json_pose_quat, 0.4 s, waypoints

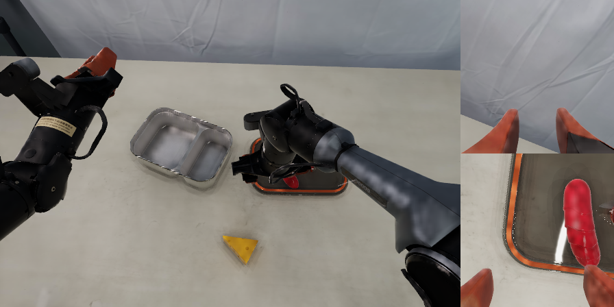R 351 -69 75, 12 -1 -99, 21 -98 4, 71. L 424 226 303, 99 -14 -1, -11 -81 57, 30. Camera 64 2 648, 50 2 -86, 5 -100 0
{"right": {"position": [0.351, -0.069, 0.075], "rotation": [0.011, 0.993, 0.104, 0.061], "gripper": 0.071}, "left": {"position": [0.424, 0.226, 0.303], "rotation": [0.259, 0.693, 0.165, 0.653], "gripper": 0.030}}

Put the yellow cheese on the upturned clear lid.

{"right": {"position": [0.209, -0.033, 0.073], "rotation": [-0.031, 0.930, 0.359, 0.078], "gripper": 0.072}, "left": {"position": [0.424, 0.225, 0.304], "rotation": [0.260, 0.693, 0.166, 0.652]}}
